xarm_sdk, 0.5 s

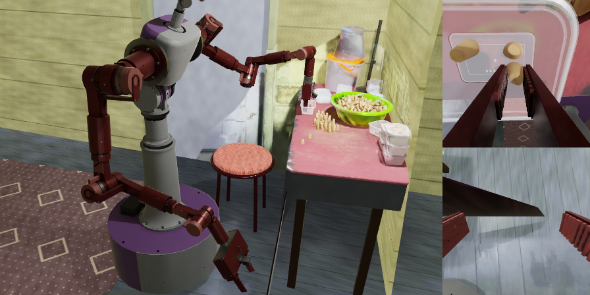R 545 -401 -275, 51 -1 -86, 0 -100 1, 92. L 581 531 25, 1 -1 -100, 9 -100 1, 15. Base. Head 47 47. Camera 793 -1375 804, -29 83 -48, 94 33 0
right.set_servo_cartesian([545.0, -400.6, -274.8, 179.4, -30.8, 0.2])
right.set_gripper_position(850)
left.set_servo_cartesian([581.1, 531.0, 25.2, 179.2, -0.5, 5.4])
left.set_gripper_position(142)
base.move(0.0, 0.0, 0.0)
head.move(47.1, 47.2)

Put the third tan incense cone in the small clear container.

right.set_servo_cartesian([545.0, -400.5, -274.9, 179.4, -30.9, 0.1])
left.set_servo_cartesian([580.3, 532.3, 23.3, 179.6, -0.2, 5.4])
left.set_gripper_position(280)
head.move(46.9, 47.1)
